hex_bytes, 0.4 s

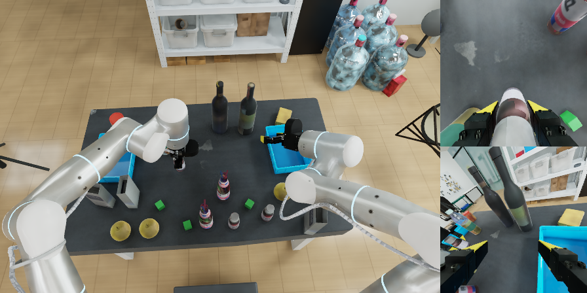R 207 1000 619, -58 59 57, 81 40 42, 85. L -179 1109 560, -1 100 0, 4 0 -100, 44. Camera 1204, 0 87 50, 100 0 0

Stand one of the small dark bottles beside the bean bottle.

8008008008008008000007656D59CC7F77FD9FF9E1
